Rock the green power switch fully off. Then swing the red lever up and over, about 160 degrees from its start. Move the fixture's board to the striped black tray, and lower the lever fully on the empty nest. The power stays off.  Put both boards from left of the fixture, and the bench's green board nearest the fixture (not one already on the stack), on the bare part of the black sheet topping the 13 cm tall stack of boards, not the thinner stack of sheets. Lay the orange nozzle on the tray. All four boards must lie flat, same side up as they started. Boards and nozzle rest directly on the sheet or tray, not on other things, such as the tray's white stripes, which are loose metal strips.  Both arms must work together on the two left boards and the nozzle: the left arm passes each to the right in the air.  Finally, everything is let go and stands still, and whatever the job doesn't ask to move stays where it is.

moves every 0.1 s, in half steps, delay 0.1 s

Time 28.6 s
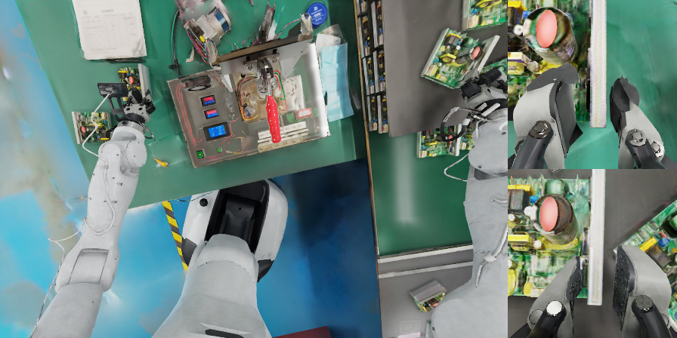C602 R632634281524563574595501469023e579552176 L401686280498564577600500503008e391613159

R491464484 L502500499500500500493
R492426471499500498508 L502476499500500500493
R488408458498500499508e533382449 L502452499500500500493
R448430434501482502510e543386427 L497410505
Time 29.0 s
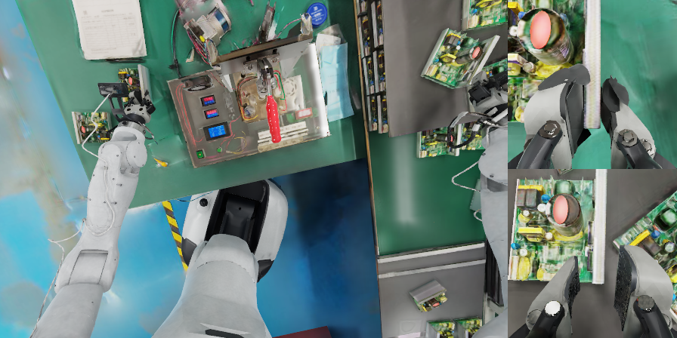C602 R630623275525564572595498469030e582539171 L402683279498565576600500503008e389612158

R406460421506466507506 L496382507
R385498404502456506506 L524376483504516501493
R387506406501454504500 L550386456504532501493
R387510406501454504500e530466431 L577426420502548501493
